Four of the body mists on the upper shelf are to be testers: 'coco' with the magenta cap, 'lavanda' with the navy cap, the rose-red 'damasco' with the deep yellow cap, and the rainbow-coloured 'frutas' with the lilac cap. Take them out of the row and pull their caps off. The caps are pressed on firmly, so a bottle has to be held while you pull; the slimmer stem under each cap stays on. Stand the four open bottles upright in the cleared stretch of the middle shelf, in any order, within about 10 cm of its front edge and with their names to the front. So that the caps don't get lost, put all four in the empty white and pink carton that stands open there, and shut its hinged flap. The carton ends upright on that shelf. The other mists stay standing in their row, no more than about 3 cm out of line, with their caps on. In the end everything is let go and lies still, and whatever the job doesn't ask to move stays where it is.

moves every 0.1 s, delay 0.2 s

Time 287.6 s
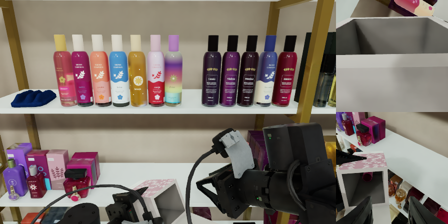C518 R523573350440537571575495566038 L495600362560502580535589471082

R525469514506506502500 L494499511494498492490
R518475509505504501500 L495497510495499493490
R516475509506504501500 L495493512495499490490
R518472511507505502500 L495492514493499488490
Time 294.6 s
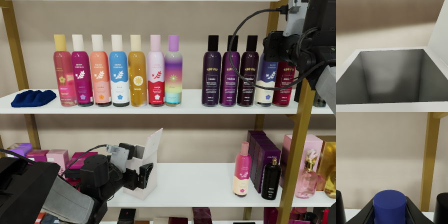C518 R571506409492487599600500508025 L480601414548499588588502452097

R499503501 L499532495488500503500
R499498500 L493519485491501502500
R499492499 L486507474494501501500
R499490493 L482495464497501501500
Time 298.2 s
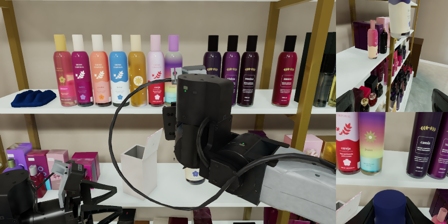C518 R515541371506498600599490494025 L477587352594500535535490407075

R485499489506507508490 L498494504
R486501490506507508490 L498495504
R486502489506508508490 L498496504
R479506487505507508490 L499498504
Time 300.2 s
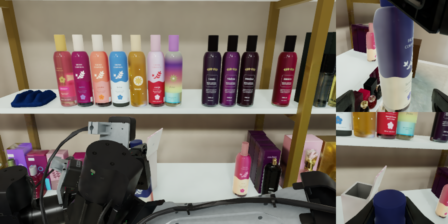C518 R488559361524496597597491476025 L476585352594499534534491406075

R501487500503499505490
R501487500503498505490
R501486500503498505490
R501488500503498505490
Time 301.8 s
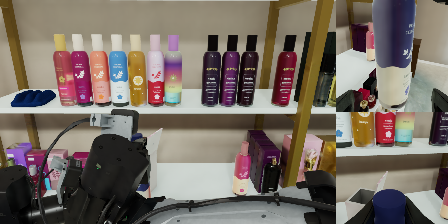C518 R488556360523494597597497477025 L476585352594499534534491406075

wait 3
L513500504501504499500
L526501508501509498500
L537500511501512497500
L539497515502512496500
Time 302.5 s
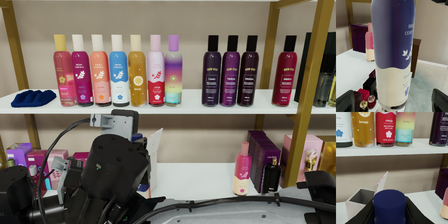C518 R488556360523494597597497477025 L478586352595499531531491405075

L530491513505508496500
L522490511505506497500
L511490507505502497500
L505492506504500498500
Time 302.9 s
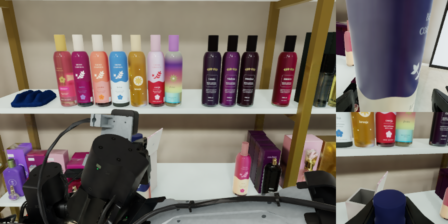C518 R488556360523494597597497477025 L491588355599497517516488402075

L502495504503499499460
L501497504502499499460
L501497504502499499460
L502497502502500499460
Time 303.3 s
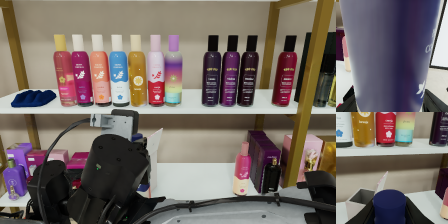C518 R488556360523494597597497477025 L492587356599495516516490402051

L501497502501500499460
L501497502501500500460
L501497502
L500497501
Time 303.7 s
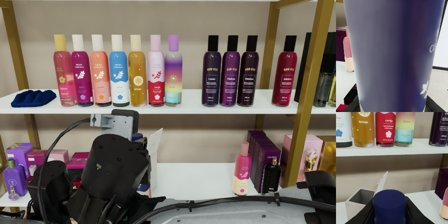C518 R488556360523494597597497477025 L492587356599495516516490402045

R501486498504498505490 L501511499494502501490
R503471497508495511490 L501524497487503502490
R503472497508495510490 L501524496487503502490
R505459495511493515490 L501537493480504503490
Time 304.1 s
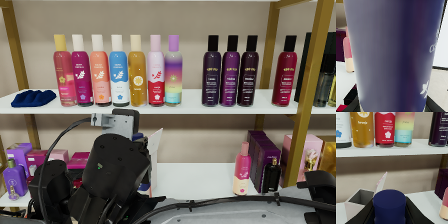C518 R489555360523494597597497477025 L492586356599495516515491402045

R508447494514491519490 L501547490474505504490
R508443493515491521490 L501551490472505505490
R511434492517490523490 L501557488469506505490
R513427490519489525490 L500562486466507505490
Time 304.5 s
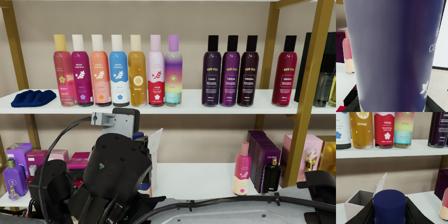C518 R489555360523493597597497477025 L493586356599494515515491401045

R513428490519489525490 L501562485466507505490
R513428490519489525490 L500560485466507505490
R513428490519489525490 L500558484467507505490
R513428490519489525490 L500559484467506505490
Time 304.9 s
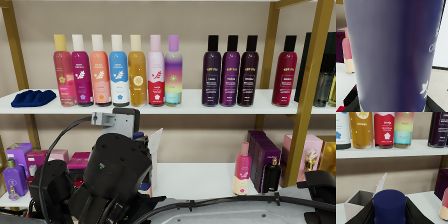C518 R489555360523493597597497477025 L493586356599494515514491401045

R512428490519489525490 L500559484467506505490
R512431490518489525490 L500559484467506505490
R510451490515491519490 L500552487466505505490
R494501499503497501490 L499523491483503502490
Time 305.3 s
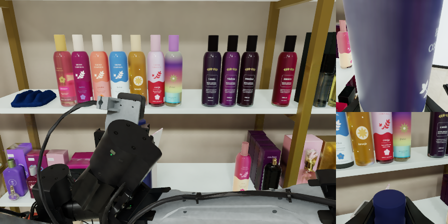C518 R492540359519486597597514483025 L493594355599498512511480403045

R469540512493500485490 L499501494498503500490
R461549516489502480490 L499498495503502500490
R464547516488502480490 L499498494504502500490
R467545515488503480490 L499499494504502499490
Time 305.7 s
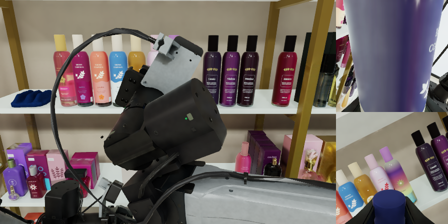C518 R502519353518471594589545497025 L493606353599505510511454412045

R468543515488503480490 L499499494505502499490
R469541515488503480490 L500498494506503499490
R470540515488503481490 L500496495507503499490
R470542515487503481490 L500493495508503499490
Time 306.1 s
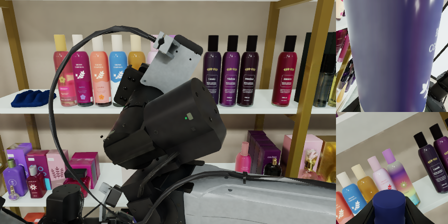C518 R502518353517470594589546499025 L493609352599506509511448415045

R469544515486504480490 L500493496509502499490
R469546516486504479490 L500492496509502499490
R468547516486504479490 L500492496509502499490
R468549516486504478490 L500491497510502499490
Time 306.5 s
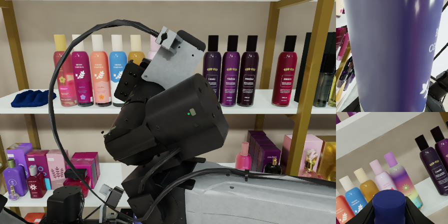C518 R502516353517469593588548500025 L493610352599506509511447416045

R468549516486504478490 L500491497510502499490
R469548516486504479490 L500491497509502499490
R472544514487504481490 L500491497508502499490
R482531510490504486490 L500492498506501499490
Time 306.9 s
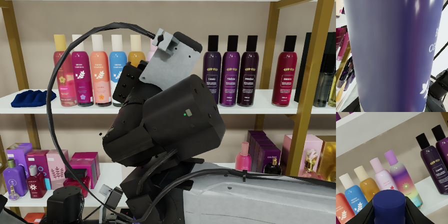C518 R500519354516470594590544499025 L493610351599506508510449415045

R494515504494503492490 L499493499505501499490
R500504500497501496490 L499495499503500499490
R502499499 L499498500
R502498499
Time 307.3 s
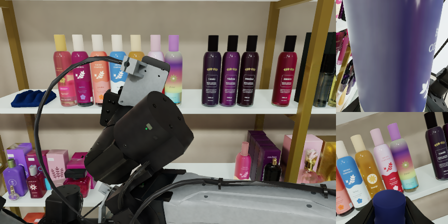C518 R494529357515477596595531492025 L493608351600505507508454412045

R503496499
R504495498
R504494498501500503490
R504494498501500503490
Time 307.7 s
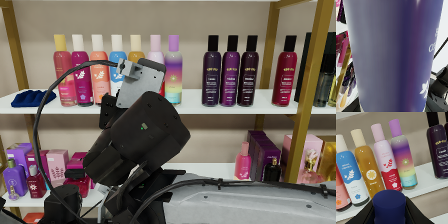C518 R493530357515478596596527491025 L493608350600504507508456411045

R503495499
R502496499
R502497499
R502497499
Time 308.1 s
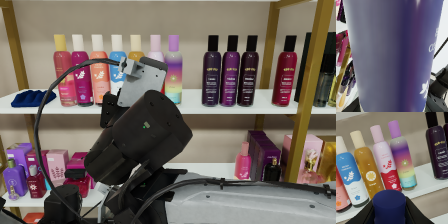C518 R494529357515478596596528491025 L493608350600504507508454411045

R502497499
R501498500
R501498500
hold
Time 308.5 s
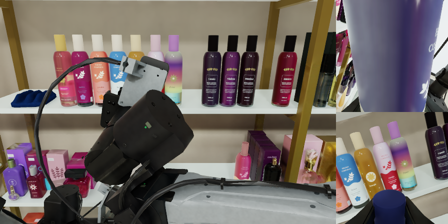C518 R494529357515478596595529492025 L493608350600504507508454411045

R507503498498496498490 L511500510502498500490
R513509496496492496490 L521499518505496501490
R518516495493488493490 L531498528507494501490
R516521497492486490490 L534495537510492500490
R507529500491484487490 L532493541512491500490
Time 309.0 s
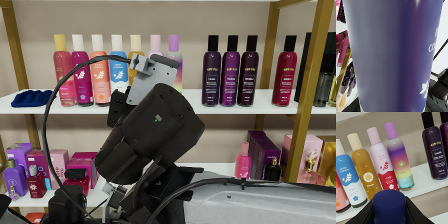C518 R498528355512480597595530494025 L497609351600505507508455411045

R501538503489484484490 L532493542512490499490
R499543503488483483490 L533492541513490499490
R500543502488483483490 L534491540514490499490
R504542501488483485490 L534491541514490500490
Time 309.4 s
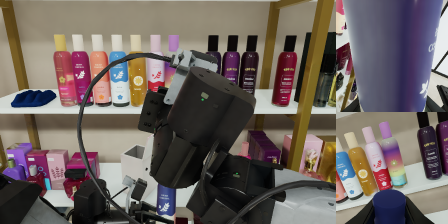C518 R507529352499484599597526505025 L507609360599505512513461409045

R506540500488483486490 L534491541515490500490
R506539499487483486490 L534491541515490500490
R505540498487482486490 L534494541513489500490
R505541497487482486490 L534496541513489500490
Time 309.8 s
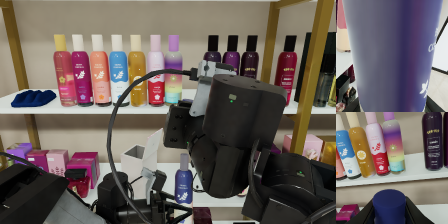C518 R513535351484493598597517517025 L519607370598503518518471406045

R505542497486482486490 L533496540512489500490
R505541496486482486490 L533496540512490500490
R506540495486481487490 L533496540512490500490
R506539494487481488490 L533496541512490501490
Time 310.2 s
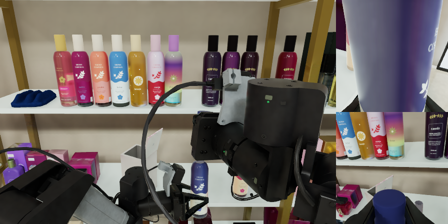C518 R520541350470504595595509529025 L530607380597501525525481405045

R506537493487480488490 L532499541510491501490
R504537492487479488490 L531501542509491501490
R503536492487479488490 L529503541508492501490
R497527492490482491490 L520504530506493501490
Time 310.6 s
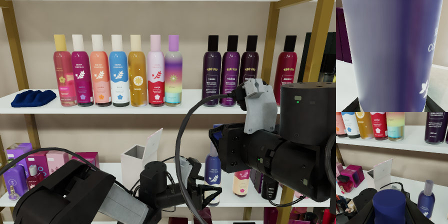C518 R528547349460515590591505540025 L540606390595498531530490405045

R496522491492483492490 L516505527505495501490
R496517492493484493490 L514503525504496500490
R502514495494486494490 L515501527505496499490
R502512496495488495490 L513502523504497500490
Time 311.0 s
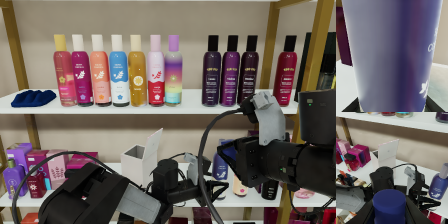C518 R531554346450527582586503551025 L547608399594498535534494406045

R498513497495488496490 L511502518503497500490
R497513498495490496490 L509501515503498500490
R498511500496491497490 L508500513503498500490
R499509501497493497490 L508500513503498500490
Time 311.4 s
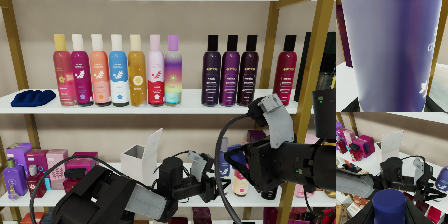C518 R533556345445532577582501558025 L550610404593498536536496407045

R500509501497494497490 L508500513503498499490
R500508501497494497490 L508500514503498499490
R502508502497494497490 L508500513503498499490
R501507503497495498490 L506499510503498500490
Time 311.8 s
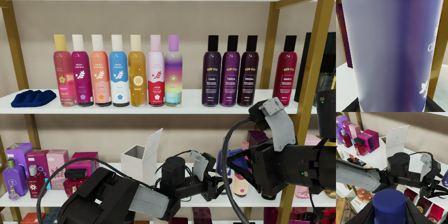C518 R534558344442535573579501562025 L551611407593498536536496407045

R499507503498496499490 L504498508503498500490
R497506503498497499490 L503497506503498499490
R498505504 L503495506503498499490
R499505504 L503495506503498499490
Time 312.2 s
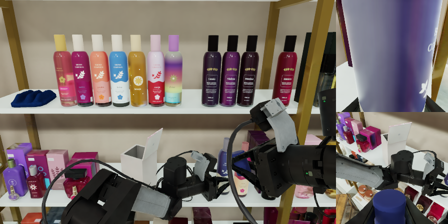C518 R534558343440537571577501564025 L552612408593499536536496407045

R500505505 L503495506503498499490
R500504505 L503496505503499499490
R499503503 L502498503
R500501502
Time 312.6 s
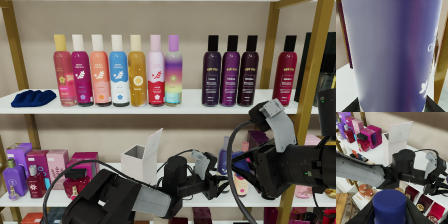C518 R534559344440538570576501565025 L553611409593497537537497407045

hold
hold
hold
hold
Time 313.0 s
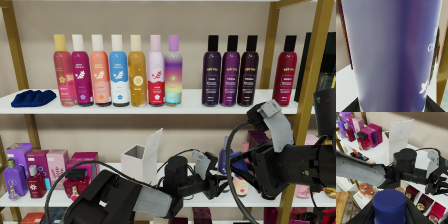C518 R534560344440539570576501565025 L553611410593497538538498407045

L500502499
L500507499
L500510499
L500513499
L500513499
L499511499
L499510499
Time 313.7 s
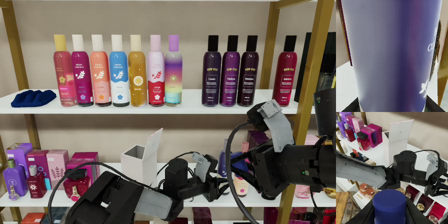C518 R534560344440539570576501565025 L553614410593498538537497407045

L499509498
L499506499
L499504498
L499504498499500500520
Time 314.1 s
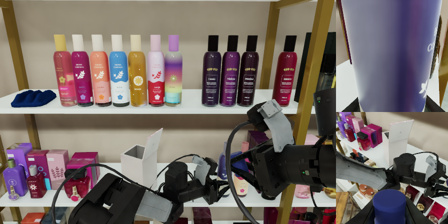C518 R534560344440539570576501565025 L553616410593496537537499407045

L499504499499500500520
L499504498499500500518
L499509499497500502500
L499512499496500503500
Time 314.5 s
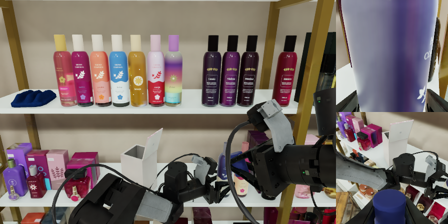C518 R534560344440539570576501565025 L553614410593494537537500407063

L499514499495500503500
L487508494495500503500
L474502489495500503500
L465495480496499502500
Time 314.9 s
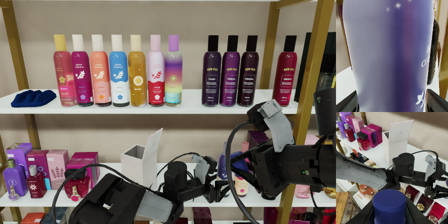C518 R534560344440538570576501565025 L553614410593493537537501407063

L461476477
L461466476503498497500
L467469469504497497500
L472477463503497498500
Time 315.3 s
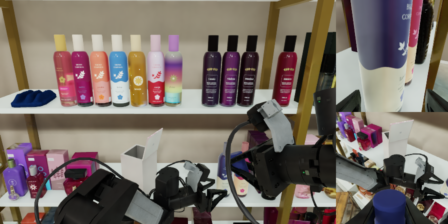C518 R534560344440538570576501565025 L544618404592500540540496408063

L475484460502496498500
L482486473503496498500
L482486473503495498500
L480487470503494498500
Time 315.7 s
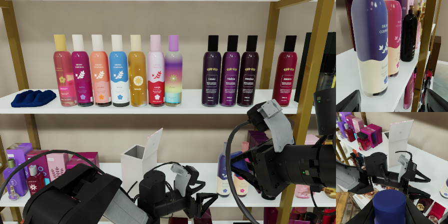C518 R534560344440538570576501565025 L535613393591500542542497409063

L474488463502493499500
L481486473503495498500
L475484482503493498500
L466486487503491499500
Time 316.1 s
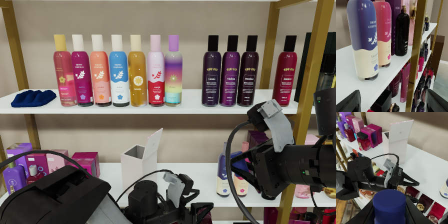C518 R534560344440538570576501565025 L530613383588500547547496412063

L456491484501489500500
L451488490502487500500
L449488498502486500500
L449490501502486500500
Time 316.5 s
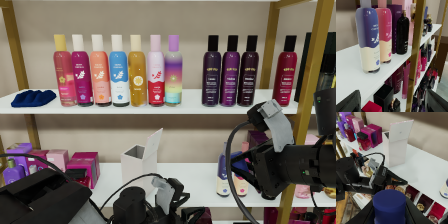C518 R534560344440538570576501565025 L521610377585500553553497415063

L463495501501490500500
L463496500500490500535
L461497499500490501535
L452496499500488501519
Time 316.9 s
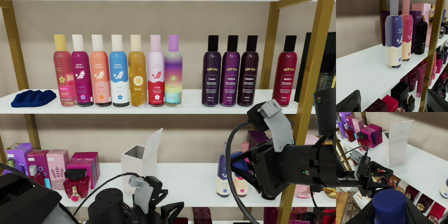C518 R534560344440538570576501565025 L507607377577499564563498423071

L463497499500491501500
L465501503498491501500
L463505506496491502500
L454506509496489502500
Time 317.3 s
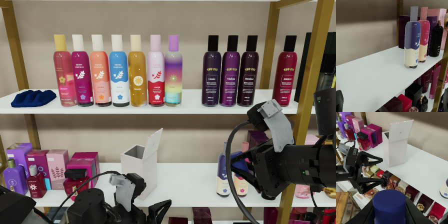C518 R534560344440538570576501565025 L496603378570496571571499430097

L466506505496492502500
L470507507496493502500
L469509511495493502500
L462507516496491502500
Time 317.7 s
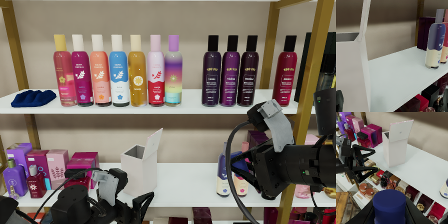C518 R534560344440538570576501565025 L483602382561497579579499439097

L471504512497494501500
L480501516498496501500
L485502520498497501500
L483504524497496501500
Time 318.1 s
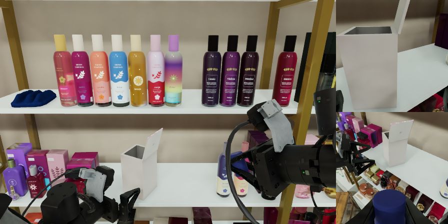C518 R534560344440538570576501565025 L473603386553499585585499447097

L485509520496496501500
L495511514496498501500
L502512512496499501500
L505511511497500501500
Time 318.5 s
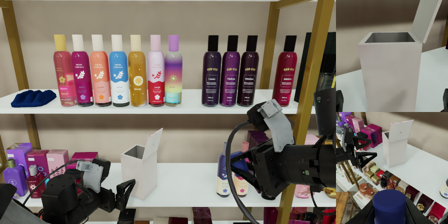C518 R534560344440538570576501565025 L469601393549498587587499451097

L505510510497500501500
L506509508
L506508507
L505509507
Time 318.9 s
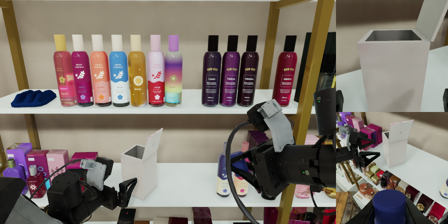C518 R534560344440538570576501565025 L470602396549499587587499451097

L505510507497499501500
L503509506
L501508504
L499508502
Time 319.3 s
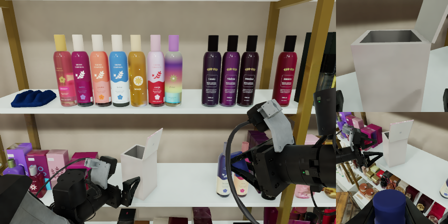C518 R534560344440538570576501565025 L472603398549499587587499451097

L499508501
L499509501
L499509501
L499508501
L500506501
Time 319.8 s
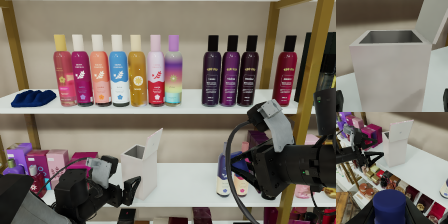C518 R534560344440538570576501565025 L472603399548500587587500452097

L500503500
hold
hold
hold
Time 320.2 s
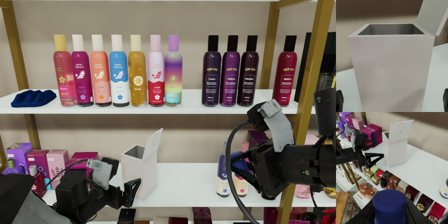C518 R534560344440538570576501565025 L472605399548502588588499452097

L502501505
L505502510
L507503514
L509503515
L510502514
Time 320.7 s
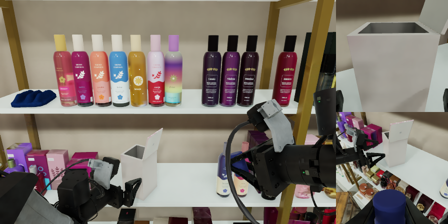C518 R534560344440538570576501565025 L472606401548502588588499452097

L510502514
L511502518
L513502521
L512502520
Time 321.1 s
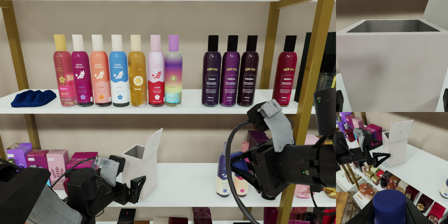C518 R534560344440538570576501565025 L475607406548502587588499452097

L511503517
L506503509
L503502504
L501502501500500500473
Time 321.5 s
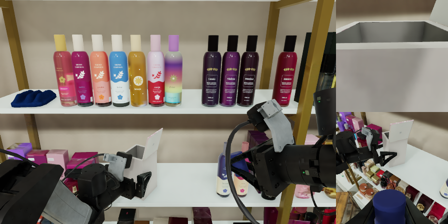C518 R534560344440538570576501565025 L479608413548501587587499452097

L502501500500500500473
L502501500500501500484
L501501500500500500489
L501501500500500500489
